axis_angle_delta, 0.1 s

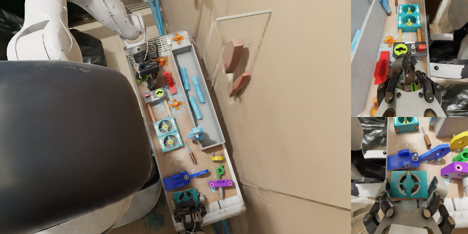R 228 -181 25, 4 83 -56, 100 -5 -1, 103. L 200 262 45, 7 -87 -49, -100 -8 0, 0. Camera 216 -62 1056, 5 18 -98, 97 -25 0

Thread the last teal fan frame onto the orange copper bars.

right position: -0.1 0.3 1.0; rotation: -1.00 -0.02 0.07 14.6; gripper: 6.3
left position: 0.0 0.0 0.0
